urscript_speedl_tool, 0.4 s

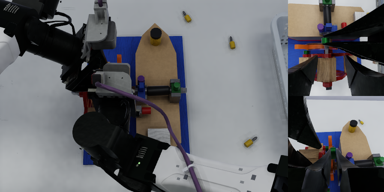R -42 669 310, 4 10 99, 100 -4 -4, 9. L -73 673 311, 81 57 -9, -2 -13 -99, 49. Camera 860, 1 93 37, 100 -1 0

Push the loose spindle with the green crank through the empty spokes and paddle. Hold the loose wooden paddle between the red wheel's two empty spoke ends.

speedl(in_tool([0.000, 0.000, 0.000, 0.00, 0.00, 0.00]), a=5) # right
rq_move(255) # right
speedl(in_tool([-0.001, 0.000, -0.012, 0.00, 0.01, 0.01]), a=5) # left
rq_move(103) # left
